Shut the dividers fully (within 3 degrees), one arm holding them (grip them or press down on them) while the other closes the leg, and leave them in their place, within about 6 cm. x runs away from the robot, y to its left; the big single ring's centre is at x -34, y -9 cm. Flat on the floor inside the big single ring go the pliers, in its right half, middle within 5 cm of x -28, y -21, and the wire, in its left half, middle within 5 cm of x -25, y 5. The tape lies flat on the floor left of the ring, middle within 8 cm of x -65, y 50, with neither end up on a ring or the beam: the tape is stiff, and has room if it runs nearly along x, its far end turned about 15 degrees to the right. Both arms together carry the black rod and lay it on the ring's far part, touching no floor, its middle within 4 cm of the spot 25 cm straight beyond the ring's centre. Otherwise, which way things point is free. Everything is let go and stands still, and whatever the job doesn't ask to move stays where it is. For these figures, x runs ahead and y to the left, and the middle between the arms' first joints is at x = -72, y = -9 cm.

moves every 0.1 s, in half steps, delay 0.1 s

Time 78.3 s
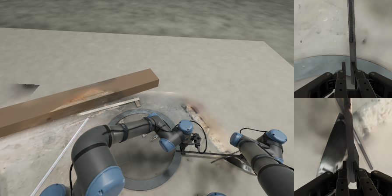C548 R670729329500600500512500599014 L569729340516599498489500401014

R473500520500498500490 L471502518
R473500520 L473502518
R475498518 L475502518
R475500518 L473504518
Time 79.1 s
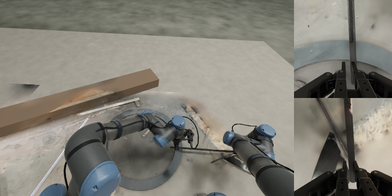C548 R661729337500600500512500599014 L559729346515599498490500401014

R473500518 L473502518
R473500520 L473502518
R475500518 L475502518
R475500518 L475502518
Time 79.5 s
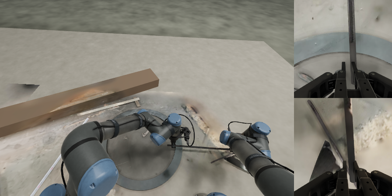C548 R656729341500600500512500599014 L554729350515599498490500401014

R475500518 L473502518
R473500520 L471502518500498500490
R473500520 L471502518
R473500520500498500490 L473504520
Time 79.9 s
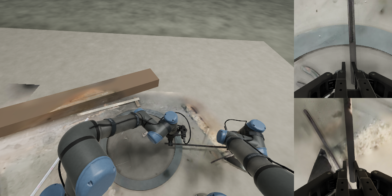C548 R651729344500600500512500599014 L550729353515599498490500400014

R473500520 L473502520
R473500520 L473502520
R475500518 L475502518
R475500520 L475502518
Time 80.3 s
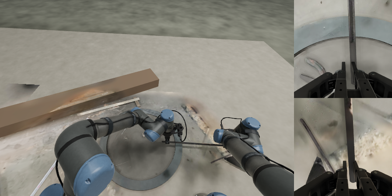C548 R647729347500600500511500599014 L545729357515599498490500400014

R475500520 L473502518
R472500522 L471502518
R475500520 L473502518
R473500520 L473502520
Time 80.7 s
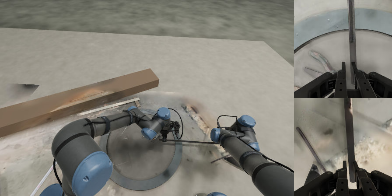C548 R642730351500600500511500599014 L541729360515599499491500400014

R473500520 L473502520
R473500520 L473504518
R475500520 L475504516
R475498520 L475502516
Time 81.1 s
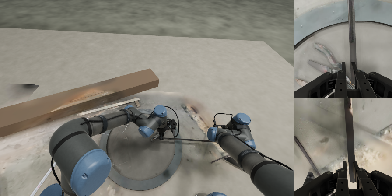C548 R637730355500600500511500599014 L536729364515599499491500400014

R475498520 L473502518
R473500520 L473502518500498500490
R473500520498498500490 L471504518
R473500520 L471502518
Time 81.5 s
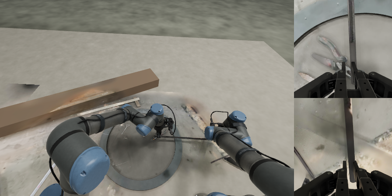C548 R633729358500600500511500599014 L532729367515599499491500400014

R473500520 L473502520
R475502520 L473502520
R475500518 L475502518
R475500518 L473502516
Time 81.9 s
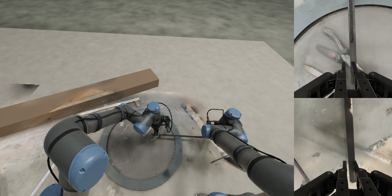C548 R628729362500600500510500600014 L527729371515599499491500400014

R475500518 L473504516
R473502520 L471504518
R473502520 L473504518
R473500520 L473504518
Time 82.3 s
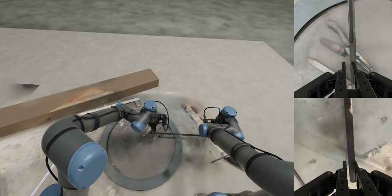C548 R623730366500600499510501600014 L522729374515599499491500400014

R473500520 L473504518
R473500520 L471504518
R475502518 L473504516
R475502518 L473504516
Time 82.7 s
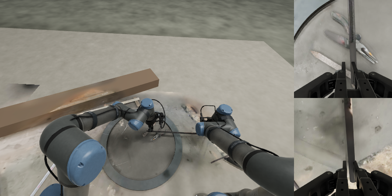C548 R619730369500600499510501600014 L518729377515599499491500400014

R475500518500498500490 L473504518498498500490
R473500520 L473504518
R473500520 L473504518
R473502520 L471504518
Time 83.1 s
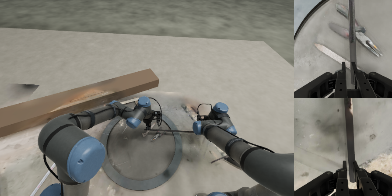C548 R614730373500600500509500600014 L513730381515599499492500400014

R473502520 L471502518
R473502520 L473504518
R475502518 L475504516
R475502518 L473504516
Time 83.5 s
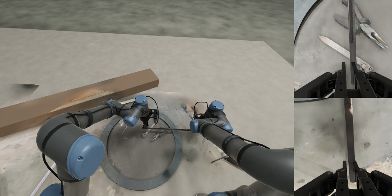C548 R610730377500600500509500600014 L508730384515599499492500400014

R475502518 L473504516
R473500518 L471504518
R473500518 L473504518
R473500518 L471504516
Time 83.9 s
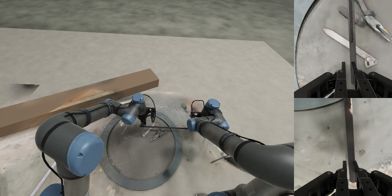C548 R606730380500600500509500600014 L504730387516599499492500400014

R473502520 L471504516
R473502520 L471504516
R475502518 L473504516
R475500518 L475504516500498500490
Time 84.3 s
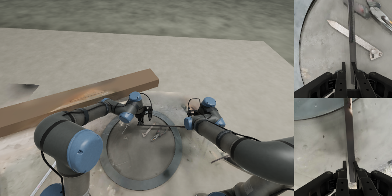C548 R601731383500600500509500600014 L499730390516599499492500400014

R475500518500498500490 L473504516
R473502520 L473504518
R473502518 L471504518
R473502520 L473504520
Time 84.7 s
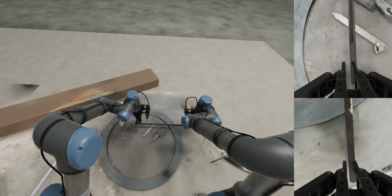C548 R596731388500600500508500600014 L494730394516599499493500400014

R473500518 L473504520
R473502520 L473504520
R475502516 L473506516
R475502518 L473506516
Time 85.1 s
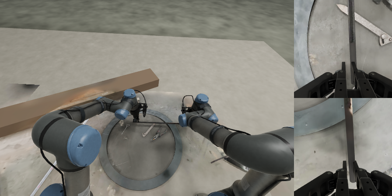C548 R591731391500600500508500600014 L490730398516599499493500400014

R475502516 L473506516
R473502518 L473506518
R473502518 L473506518
R473500520 L473506520
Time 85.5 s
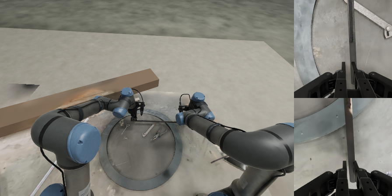C548 R587731395500600500508500600014 L485730401516599499493500400014

R473500520 L473506518
R475500520 L473506518
R475502518 L473506516
R475502518 L473506516498498500490
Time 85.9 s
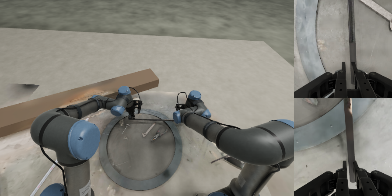C548 R583731398500600500508500600014 L481730404516599499493500400014

R475502518500498500490 L473506518
R473502518 L473506518
R473502518 L473506520
R473502518 L471506518
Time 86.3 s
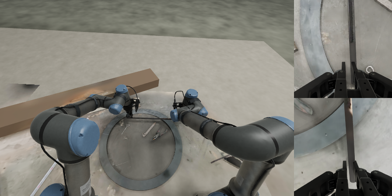C548 R577732402500600500507500600014 L476731408516599499494500400014

R473502518 L473506520
R473502518 L473506518
R475502516 L475506518
R475502518 L473506516
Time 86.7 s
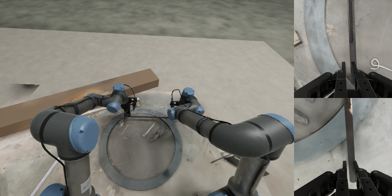C548 R573732406500600500507500600014 L471731411516599499494500400014

R475502518 L473506518
R473502518 L473506518
R473502518 L473506518
R473502518 L473508518
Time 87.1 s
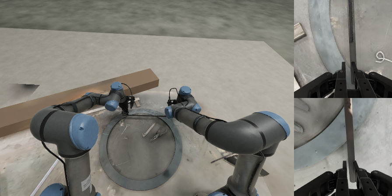C548 R568732409500600500507500600014 L467731414516599499494500400014

R473502520 L471508518
R473502518 L473508518500498500490
R475502518 L473506516
R475504516 L475506518
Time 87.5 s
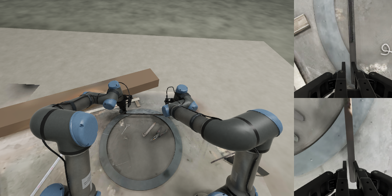C548 R564732413500600500507500600014 L462731418516599499495500400014

R475504518500498500490 L473508518
R473504518 L473510518
R473504518 L471508518
R473504518 L471508518
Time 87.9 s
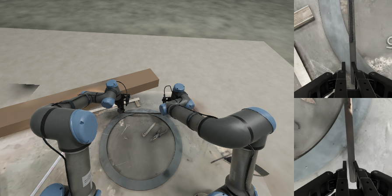C548 R559733417500600500506500600014 L457732421516599499495500400014

R473506518 L471508518
R473506518 L473510518
R475504516 L473510518
R484514510 L484520512
